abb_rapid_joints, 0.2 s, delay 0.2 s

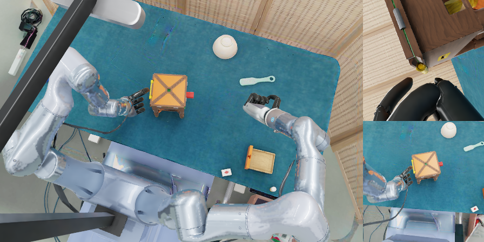R joints 34 -26 43 -88 -17 -47 -187, 447 -347 350, 82 -42 -38, -16 48 -86, 0, tips -15 94 103, -39 100 139, -39 76 93, -50 75 74, -64 75 60. L joints -123 -79 24 -114 -38 23 -118, 390 90 162, 96 -23 -12, -3 37 -93, 29, tips 11 94 121, 34 115 149, 30 72 85, 43 78 70, 57 75 56. Camera 7 -193 1224, 28 10 -95, 34 -94 0
T_ROB_R: MoveAbsJ [33.7,-25.9,42.5,-88.3,-17.4,-46.9,-187.3], vmax, fine, tool0;
T_ROB_R: g_MoveTo 0.0;
T_ROB_R: Set_thumb [-15.0,93.7,102.5];
T_ROB_R: Set_index [-39.2,100.1,139.3];
T_ROB_R: Set_middle [-39.1,75.8,92.5];
T_ROB_R: Set_ring [-50.4,75.3,73.7];
T_ROB_R: Set_little [-64.1,74.9,59.6];
T_ROB_L: MoveAbsJ [-123.3,-78.7,23.6,-114.3,-38.2,23.3,-117.9], vmax, fine, tool0;
T_ROB_L: g_MoveTo 28.7;
T_ROB_L: Set_thumb [11.1,94.0,121.0];
T_ROB_L: Set_index [33.9,115.1,148.5];
T_ROB_L: Set_middle [29.7,71.6,85.2];
T_ROB_L: Set_ring [42.6,78.5,69.8];
T_ROB_L: Set_little [56.5,74.9,56.3];

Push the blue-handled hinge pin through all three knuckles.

T_ROB_R: Set_thumb [-15.3,93.7,103.2];
T_ROB_R: Set_index [-39.0,99.3,138.9];
T_ROB_L: MoveAbsJ [-110.2,-68.6,25.2,-123.1,-20.2,30.1,-113.7], vmax, fine, tool0;
T_ROB_L: g_MoveTo 36.5;
T_ROB_L: Set_ring [42.5,78.5,69.7];
